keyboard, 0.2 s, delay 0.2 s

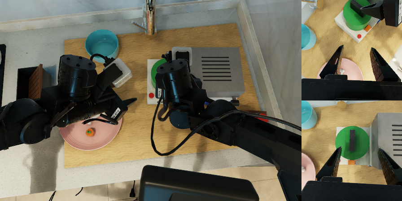R 67 539 233, 2 68 73, 100 -1 -1, 71. L -64 517 182, 54 71 46, 64 0 -77, 50. Camera 702, 0 95 30, 100 0 0

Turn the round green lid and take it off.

R> a2 f5 w6
